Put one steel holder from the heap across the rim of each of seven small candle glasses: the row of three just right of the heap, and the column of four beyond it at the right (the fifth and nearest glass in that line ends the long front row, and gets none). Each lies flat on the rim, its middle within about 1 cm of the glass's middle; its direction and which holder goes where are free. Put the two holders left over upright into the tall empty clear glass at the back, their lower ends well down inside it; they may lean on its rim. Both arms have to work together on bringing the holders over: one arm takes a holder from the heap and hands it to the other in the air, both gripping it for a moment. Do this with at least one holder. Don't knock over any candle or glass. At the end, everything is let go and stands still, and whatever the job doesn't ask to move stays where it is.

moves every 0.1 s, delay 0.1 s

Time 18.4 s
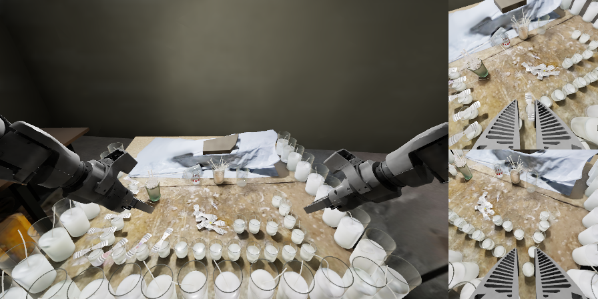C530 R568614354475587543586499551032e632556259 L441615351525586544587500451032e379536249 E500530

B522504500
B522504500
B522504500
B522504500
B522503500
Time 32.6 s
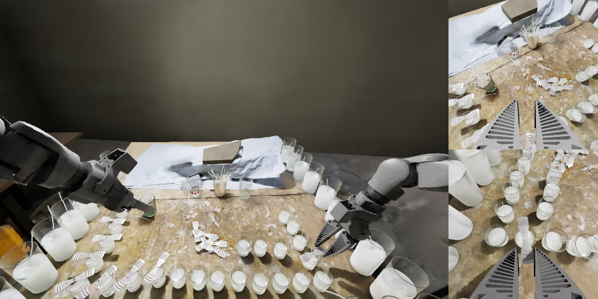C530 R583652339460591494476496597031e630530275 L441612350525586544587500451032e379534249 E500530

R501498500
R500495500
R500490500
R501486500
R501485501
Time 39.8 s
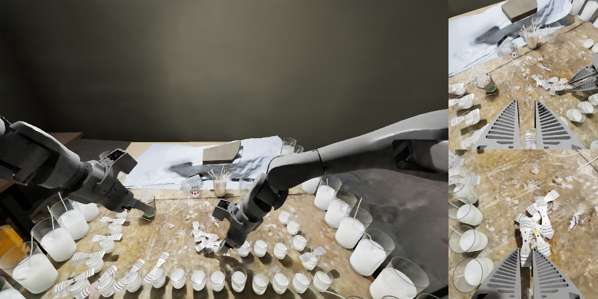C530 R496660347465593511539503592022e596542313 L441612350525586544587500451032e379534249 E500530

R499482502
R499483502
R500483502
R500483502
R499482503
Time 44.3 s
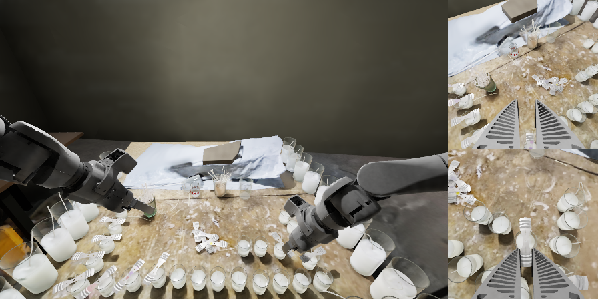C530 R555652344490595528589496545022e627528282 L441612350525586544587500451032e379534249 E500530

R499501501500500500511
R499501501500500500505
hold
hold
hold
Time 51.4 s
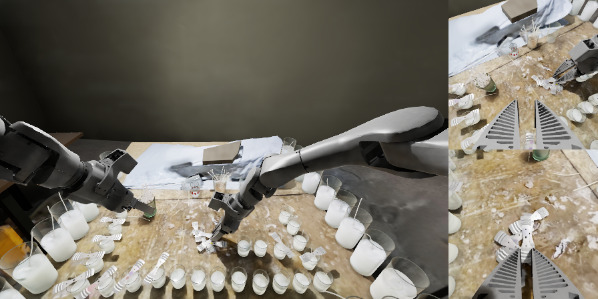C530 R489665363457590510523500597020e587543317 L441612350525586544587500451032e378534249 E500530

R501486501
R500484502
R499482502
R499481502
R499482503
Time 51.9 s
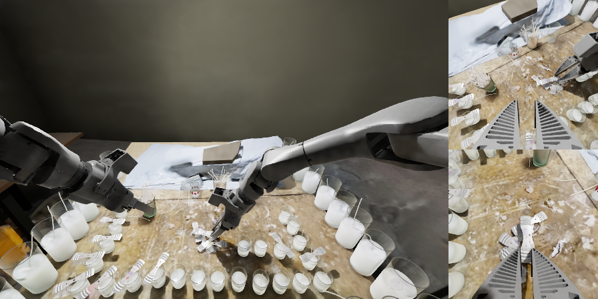C530 R489659362457590510523500597020e588539317 L441612350525586544587500451032e379534249 E500530

R499485503
R499491502
R499495501
R499497500
R498497500
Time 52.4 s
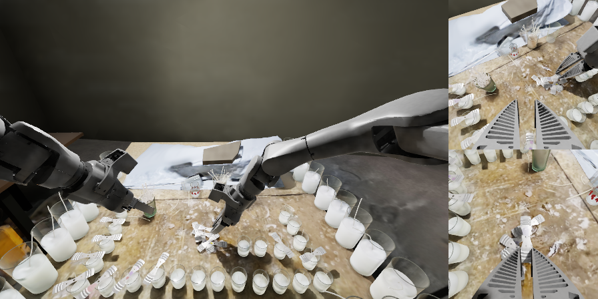C530 R489655363457590510523500597020e589536317 L441612350525586544587500451032e379534249 E500530

R498497501
R498497501
R499498501
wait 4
R501499500500501501500e502499499
R502497500501503502500e506495498
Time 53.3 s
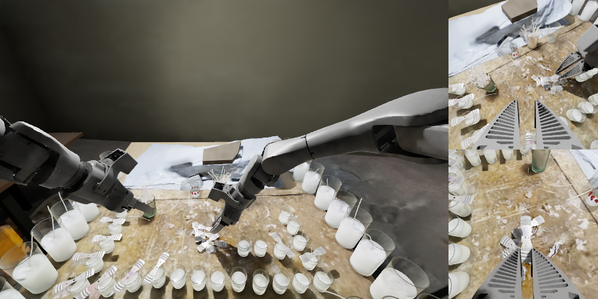C530 R489654363457590510524500597020e590535316 L441612350525586544587500451032e379534249 E500530

R504495499502505502500e512490496
R507491498503509503500e517486494
R512488498504512504500e522481491
R518485497504516505500e526478487
R525482497503520505500e528477484
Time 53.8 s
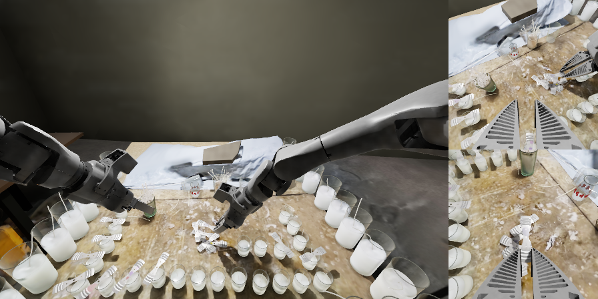C530 R494650362455586523542498591020e598528313 L441612350525586544587500451032e379534249 E500530

R533482495502523503500e528477482
R540482492501526502500e527478480
R547484486499527500500e526480478
R551487481498527499500e525482477
R552490476497526497500e522485477
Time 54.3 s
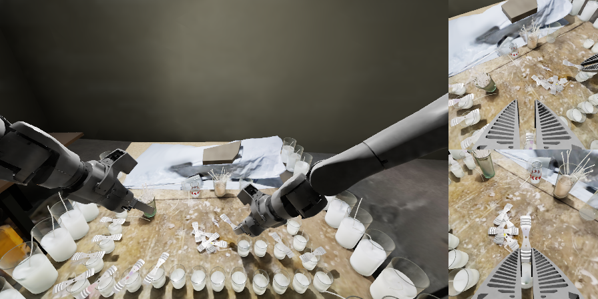C530 R518645356470587540578498562020e610519304 L441612350525586544587500451032e379534249 E500530

R548491472496524497500e519488479
R541493472496520497500e515491482
R531495476497515497500e511494486
R519497485498509498500e507497492
R507498494499504499500e503499496
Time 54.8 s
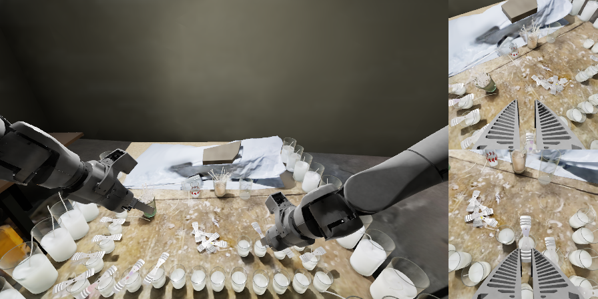C530 R537642344488591541593496536020e617514296 L441612350525586544587500451032e379534249 E500530

R502499499
R500500499
R500501498
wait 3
R500507500
R499513500499500500500
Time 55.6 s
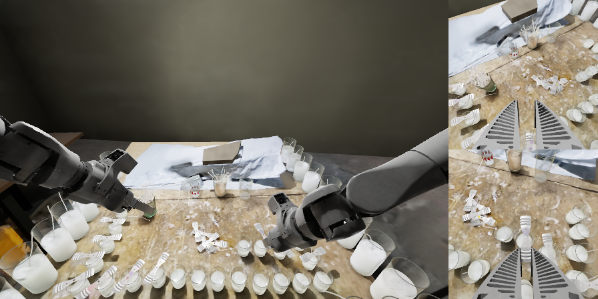C530 R537643343489591541594496534020e618515296 L441612350525586544587500451032e379534249 E500530

R499515501
R497513502
R497512502499500501500
R497511502
R498509501
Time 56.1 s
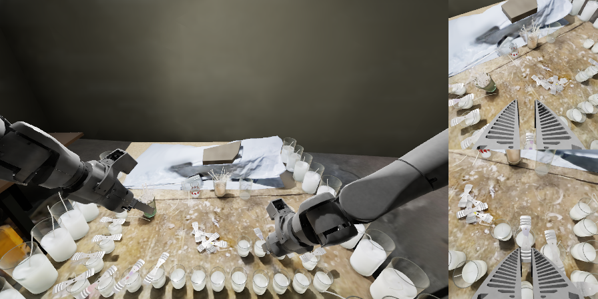C530 R537649343490591539594497533020e616518298 L441612350525586544587500451032e379534249 E500530

R498507501
R498504502
R498503502e496498504
R498501502501499500514e496497504
R500501501500499500513
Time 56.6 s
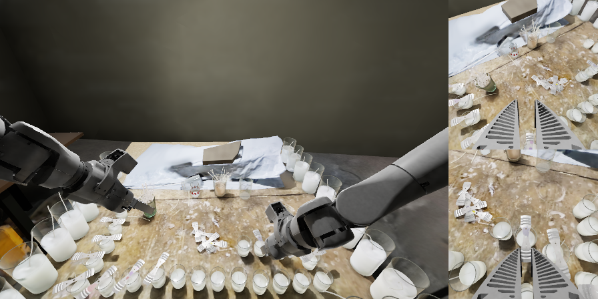C530 R537652343489591539594497533022e615519299 L441612350525586544587500451032e379534249 E500530

R500500502500499500507
R501500502
hold
hold
R501497500
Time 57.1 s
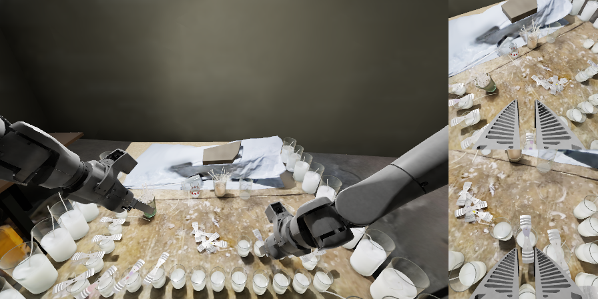C530 R537652343489591539594497534031e615519300 L441612350525586544587500451032e379534249 E500530

R500494500
R500489500
R501486499
R500485500
R500485500
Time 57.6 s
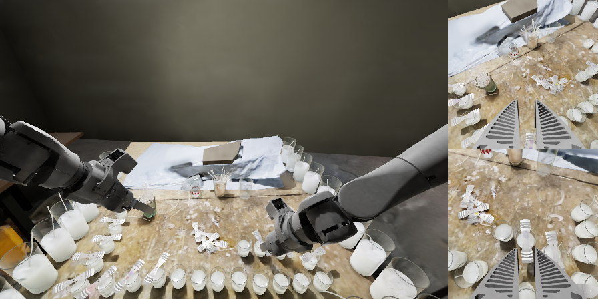C530 R537648344489591539594497535031e616516298 L441612350525586544587500451032e379534249 E500530

R500491500
R500496501
hold
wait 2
R499501503e497500504
R496502514501501498500e488499513
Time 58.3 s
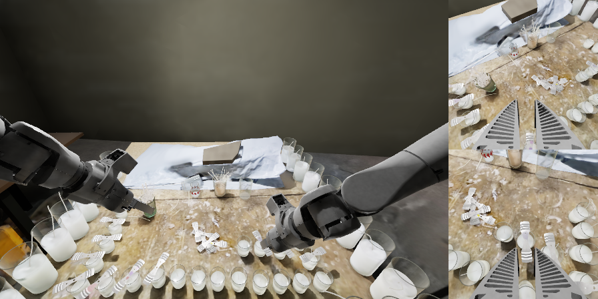C530 R537645344489592539594497534031e613514300 L441612350525586544587500451032e379534249 E500530

R489503529503501496500e474499525
R477505539504501496500e462501534
R461505542505501498500e451505538
R442505538505500500500e442509537
R423505529504500502500e435514534
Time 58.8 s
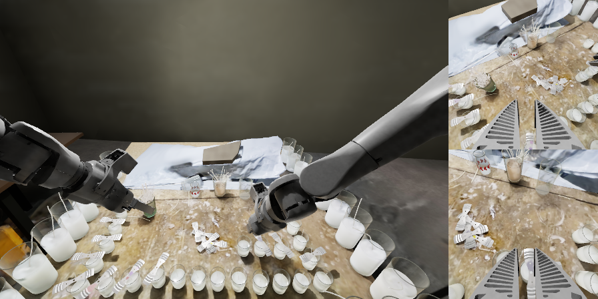C530 R522645363494589546595491531031e596515312 L441612350525586544587500451032e378534249 E500530

R411506516502500505500e433519527
R407506501500499507500e436520519
R413504490499499507500e443520511
R429503485499500506500e455517506
R456503488499500504500e471512502
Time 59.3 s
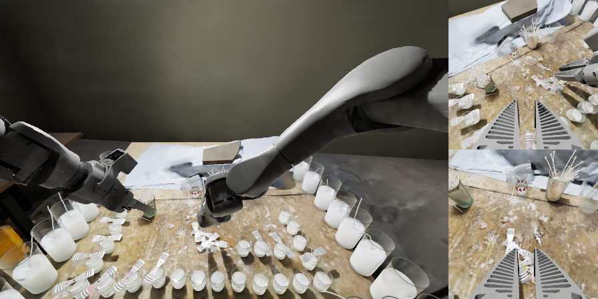C530 R480646365485587547595501530031e569522321 L441612350525586544587500451032e378534249 E500530

R481503493e488506501
R494501498
R496500499
R497500500
R497500499
R497500499
R497499499
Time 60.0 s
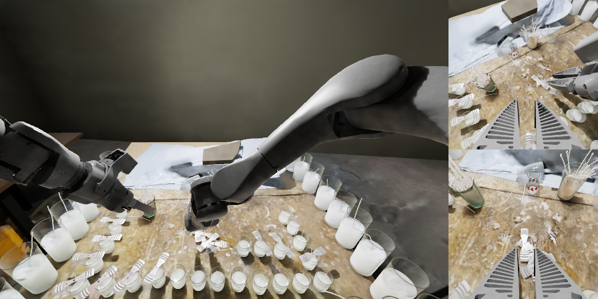C530 R476646363484587546595502530031e564524322 L441612350525586544587500451032e378534249 E500530

hold
hold
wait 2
R500506500
R499512500
R501516501
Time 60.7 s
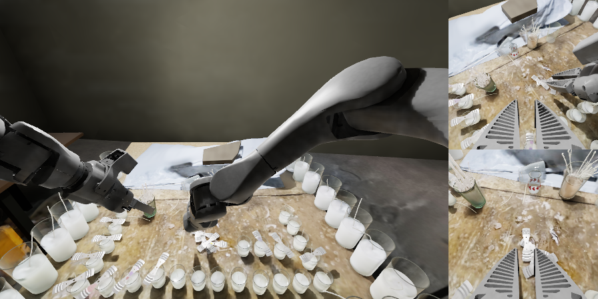C530 R474648363483587546595503530031e563526322 L441612350525586544587500451032e378534249 E500530

R501517502
R501516502
R501513501
R502513501e493505500
R501515502e492506500
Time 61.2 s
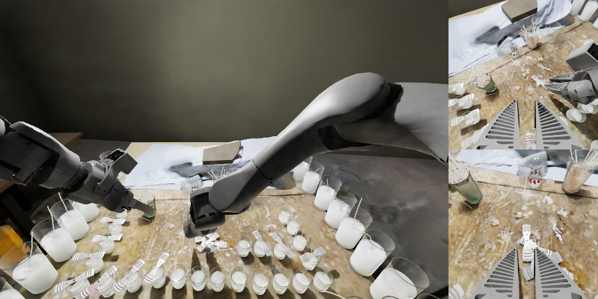C530 R474654363483587546595503530031e562530322 L441612350525586544587500451032e378534249 E500530

R501515502500500499500
R502516501
R503517500
R502515499
R501510501
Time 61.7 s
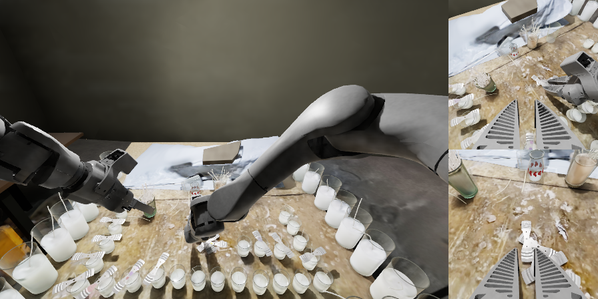C530 R474662363484588545595503530031e559534321 L441612350525586544587500451032e378534249 E500530

R502507502
R502505502
R502504501
R502503502
R502503502
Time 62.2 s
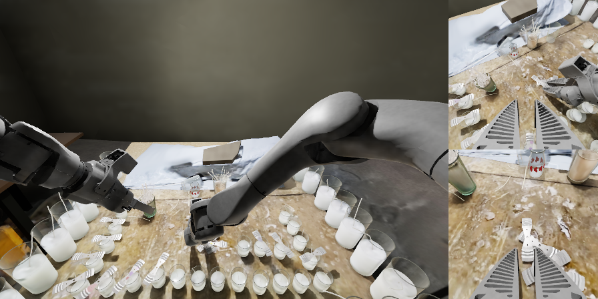C530 R474664363484588545595503530031e558536321 L441612350525586544587500451032e378534249 E500530

R502503502
R502503502
R502502502
R503502502
R503502502500500499495
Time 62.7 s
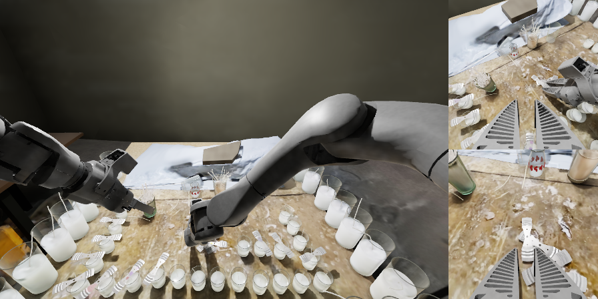C530 R474665363483588545595503530031e558537321 L441612350525586544587500451032e378534249 E500530

R503502502500500499495
R502502500500500499495
R502501499500500499495
R502501499500500499495
R501501500500500500495
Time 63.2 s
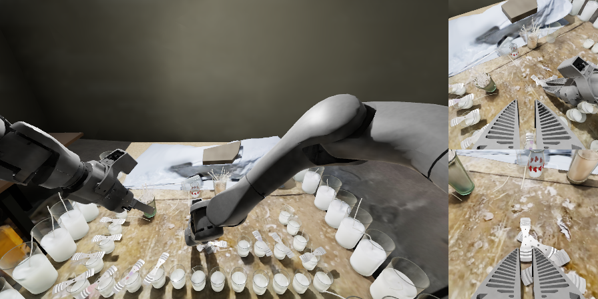C530 R474665364484587546595502530023e558537321 L441612350525586544587500451032e378534249 E500530

R500501500500500500495
R500500500500500500495
R500500500500500500509
R500497500
R500494500
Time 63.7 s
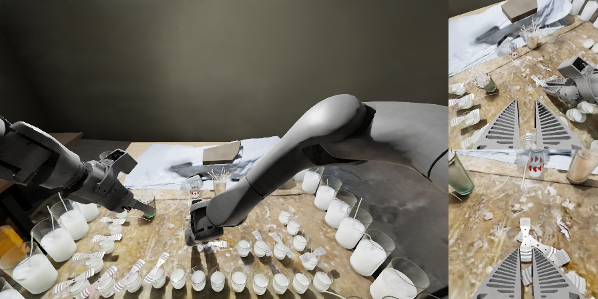C530 R474665363484587546595502530022e558537321 L441612350525586544587500451032e378534249 E500530

R500489500
R499484502
R498481503
R498481503
R498481503
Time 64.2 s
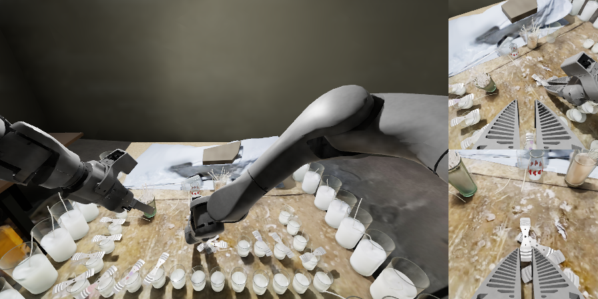C530 R475660363484588545595501530022e559533321 L441612350525586544587500451032e378534249 E500530

R499481503
R499486503
R498486503
R498483502
R498481502
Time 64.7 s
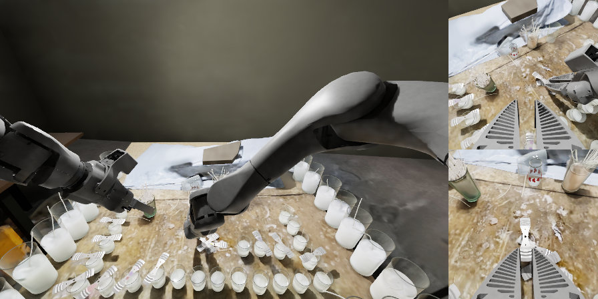C530 R475654363484588545595501530022e560528322 L441612350525586544587500451032e378534249 E500530

R498481502
R498481503
R498481503
R498486503
R498492502
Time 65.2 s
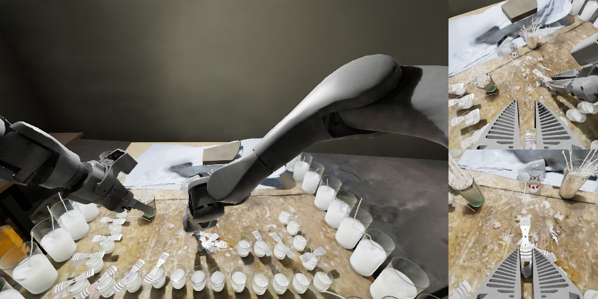C530 R475647363484588546595501530022e562524321 L441612350525586544587500451032e378534249 E500530

R499495501
R498495501
R498495502
R498496502
R499498502
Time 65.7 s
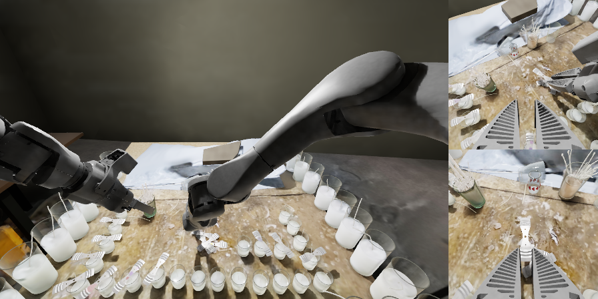C530 R475646363484588546595501530022e562523321 L441612350525586544587500451032e378534249 E500530

R499498501
hold
hold
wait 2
R497498504500499501500e500499500
R490493514502496503500e501498500
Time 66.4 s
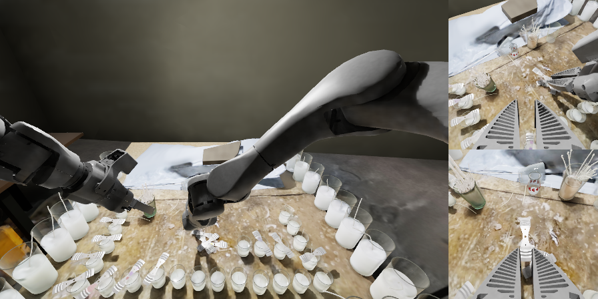C530 R474645363484587546595502530022e562522321 L441612350525586544587500451032e378534249 E500530

R481486527504493505500e502496500
R476479540506490506500e504494500
R475473548508488507500e505492499
R478467552508485506500e507490499
R484463552508484505500e508488499
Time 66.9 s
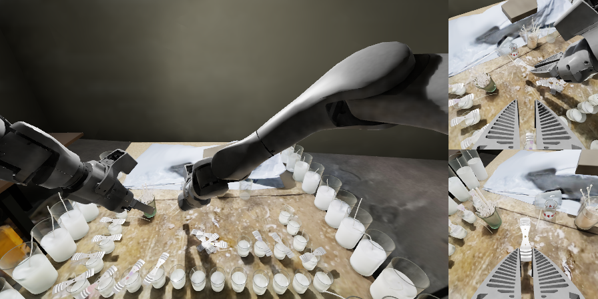C530 R461635379466581549588509546022e564519321 L441612350525586544587500451032e378534249 E500530

R495461552508484503500e509487498
R505462549507483500500e509487498
R518463546506485497500e508487498
R530466541504487496500e509487497
R539468536502489494500e509487497
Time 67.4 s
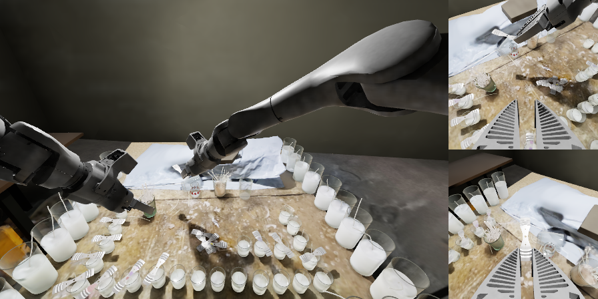C530 R460615402450574544570505571022e568513320 L441612350525586544587500451032e378534249 E500530

R547470531500492493500e508488497
R550473526499495493500e508489497
R549476521499498494500e507491497
R543480516499499495500e506492497
R535485512499499495500e504494498
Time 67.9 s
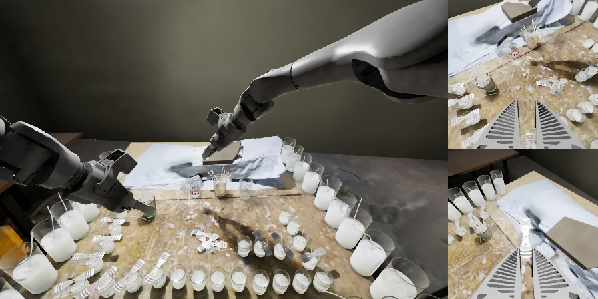C530 R481601414452579538561499579022e571508319 L441612350525586544587500451032e378534249 E500530

R522491507499500497500e501497499
R511498503e501499500
R506502501
R505503501
R504503501
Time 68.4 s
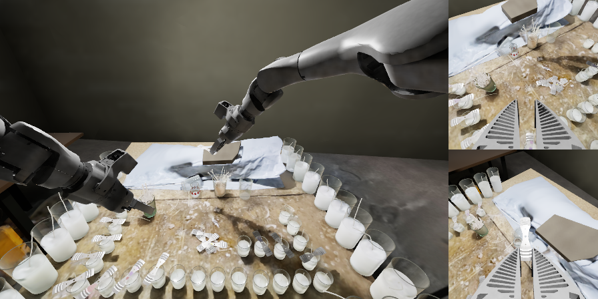C530 R488597417454581537561499579022e572507318 L441612350525586544587500451032e378534249 E500530

R504503500
R503502500
R502502500
hold
R504501502e502500500
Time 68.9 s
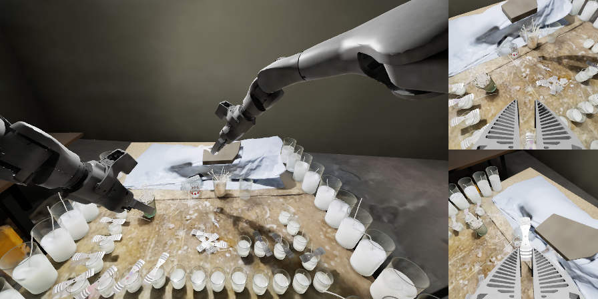C530 R489598417455581537561498579022e573507318 L441612350525586544587500451032e378534249 E500530

R514500508502499500500e509501499
R528499515505498500500e519504498
R541501519506497501500e529507496
R552505518506496501500e535510494
R563510514506495501500e540512491
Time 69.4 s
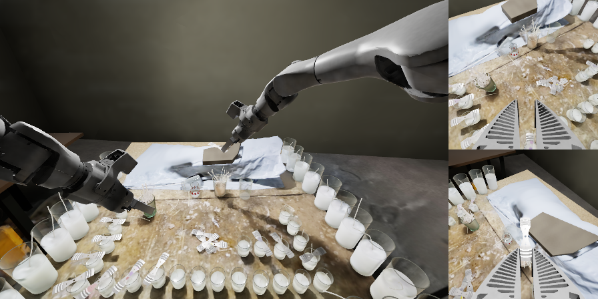C530 R503598423454579541558492581022e581509317 L441612350525586544587500451032e378534249 E500530

R570516504505493500500e545515486
R574523492504491499500e547518482
R576531477502489499500e549520477
R574538461500488499500e548521472
R570543446498487498500e545522468
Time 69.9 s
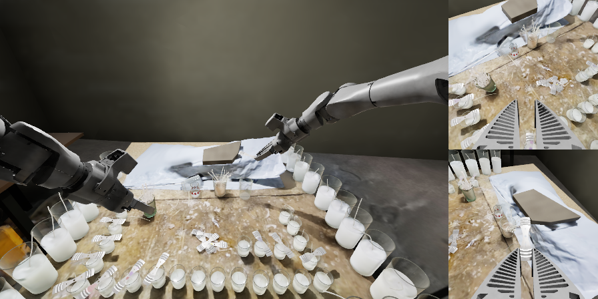C530 R540610419450578538542483589022e603516308 L441612350525586544587500451032e379534249 E500530

R564546432497485498500e542522464
R557547422495485499500e537522463
R549545417493486500500e531521463
R540540417493487501500e525520465
R532535421494488501500e520517467
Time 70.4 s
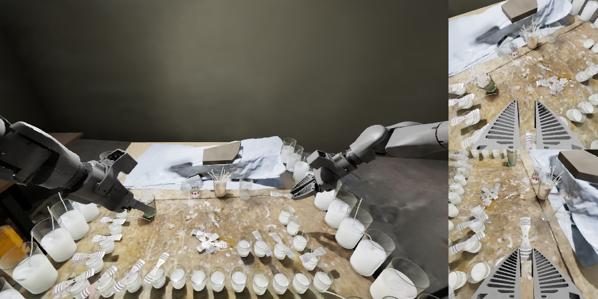C530 R571633381447583517515490598022e622526292 L441612350525586544587500451032e379534249 E500530

R523527431494489501500e515514472
R515518448495492501500e510511480
R508510469497496501500e506506487
R501504487e502503495
R498501496
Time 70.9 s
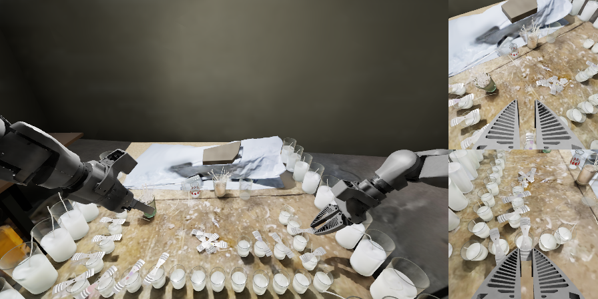C530 R582644355445584502501498600022e628532281 L441612350525586544587500451032e379534249 E500530

R498500499
hold
hold
R498505501
R498511502500499500500
R498511504
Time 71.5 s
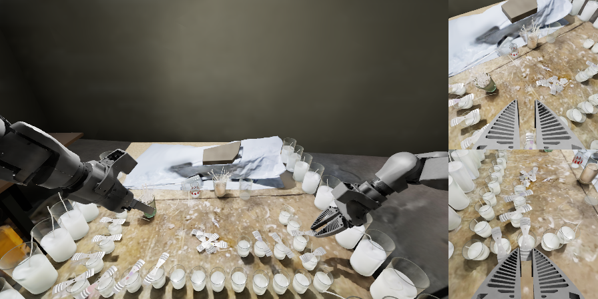C530 R582646354446584502501499600022e628532281 L441612350525586544587500451032e379534249 E500530

R497509504501499500500
R497507503
R497506503
R498504503
R498503502
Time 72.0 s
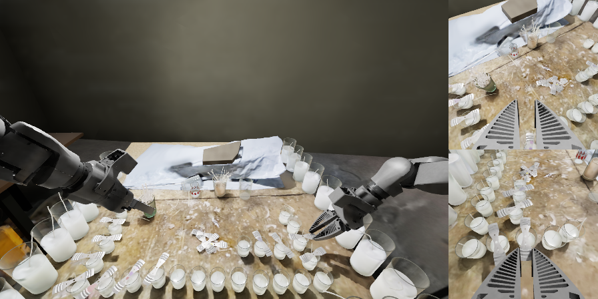C530 R582650354446584501499498600022e627535283 L441612350525586544587500451032e379534249 E500530

R497500503501500501514
R497499503500500501511
R498498504500500500505
R497498503
R498498503
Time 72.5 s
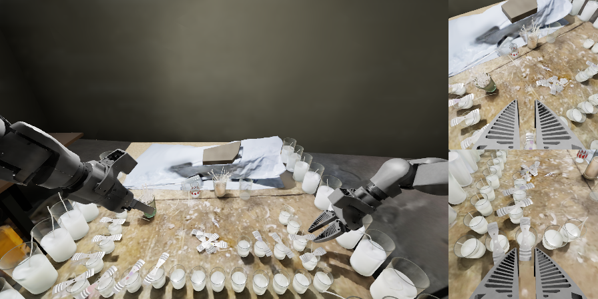C530 R581651354446584501499498600032e627535284 L441612350525586544587500451032e379534249 E500530

R499498503
R499495503
R499493502
R499489501
R501486499
